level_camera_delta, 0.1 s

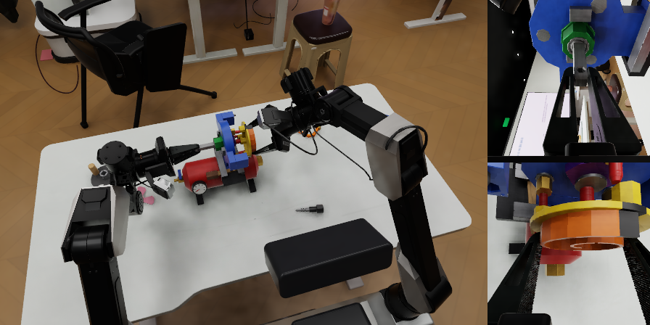R 25 639 513, -80 61 1, -24 -33 91, 65. L -122 634 477, 94 -3 33, 2 100 1, 11. Camera 805, 0 82 57, 100 0 0

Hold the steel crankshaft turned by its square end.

R501499498500499500459 L500500500500500500489
